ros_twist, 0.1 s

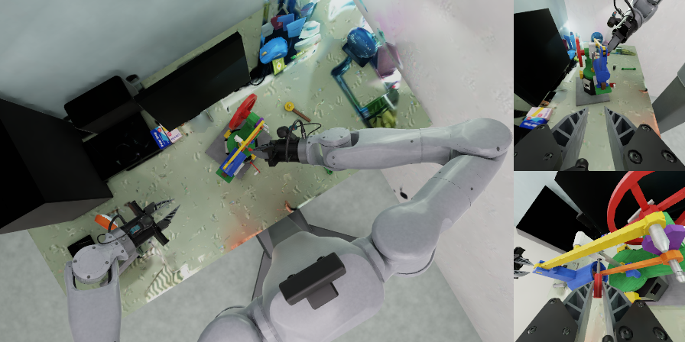R 337 -42 199, 47 73 -49, 28 -65 -71, 9. L 313 232 248, 17 -80 -58, -98 -21 1, 22. Camera 247 5 1154, 4 -2 -100, -50 -87 0

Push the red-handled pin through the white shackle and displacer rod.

right_twist: {linear: {x: 0.002, y: -0.003, z: 0.010}, angular: {x: 0.00, y: 0.00, z: 0.00}}
right_gripper: {position: 0.000}
left_twist: {linear: {x: 0.000, y: 0.000, z: 0.000}, angular: {x: 0.00, y: 0.00, z: 0.00}}
left_gripper: {position: 0.022}
